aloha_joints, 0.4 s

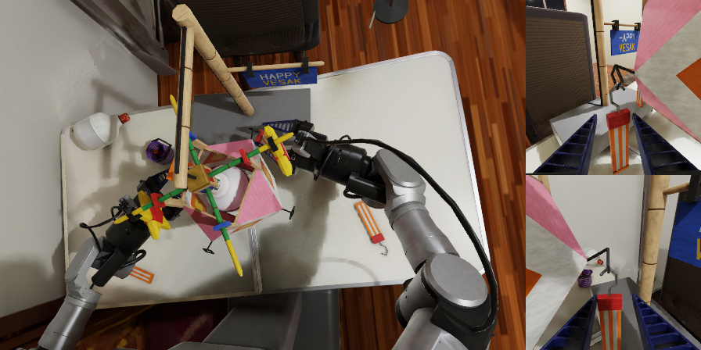R joints -43 -42 60 -53 -1 -56 -43, 463 -64 200, 37 93 -1, 93 -37 0, 47. L joints 9 34 -17 -95 -28 -34 41, 375 130 195, 73 -69 1, -69 -73 -1, 47. Camera 284 -201 903, 11 19 -98, 0 -98 -19
[0.150, 0.588, -0.298, -1.650, -0.482, -0.586, 0.723, 0.45, -0.744, -0.740, 1.045, -0.925, -0.012, -0.973, -0.748, 0.45]

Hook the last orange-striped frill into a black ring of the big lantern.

[0.253, 0.620, -0.239, -1.657, -0.453, -0.686, 0.748, 0.47, -0.707, -0.787, 1.039, -0.919, -0.019, -1.036, -0.759, 0.46]
